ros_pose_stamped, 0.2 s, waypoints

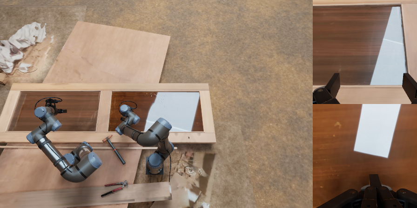R 404 -99 50, 0 0 -100, -7 -100 0, 1. L 367 419 392, 46 0 -89, -1 -100 0, 87. Camera -373 -358 1977, 45 -1 -89, 0 -100 1
right_pose: {position: {x: 0.4045, y: -0.0990, z: 0.0495}, orientation: {x: -0.999, y: 0.034, z: 0.000, w: 0.002}}
right_gripper: {position: 0.0006}
left_pose: {position: {x: 0.3674, y: 0.4190, z: 0.3925}, orientation: {x: 0.972, y: -0.003, z: 0.235, w: 0.000}}
left_gripper: {position: 0.0872}

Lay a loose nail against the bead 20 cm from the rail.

right_pose: {position: {x: 0.3488, y: -0.1001, z: 0.0405}, orientation: {x: -1.000, y: 0.004, z: 0.000, w: 0.002}}
right_gripper: {position: 0.0000}
